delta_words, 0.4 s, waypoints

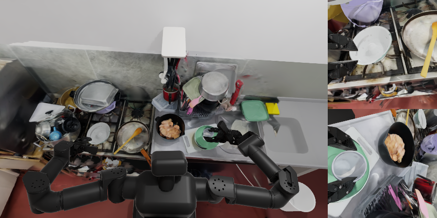R 313 1188 560, -58 70 42, 58 -1 82, 64. L -517 1231 513, 1 85 52, -23 51 -83, 24. Camera 1321, 1 84 54, 100 -1 0

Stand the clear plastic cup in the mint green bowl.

R down 25 tipaway 0 close 4 L right 0 open 1
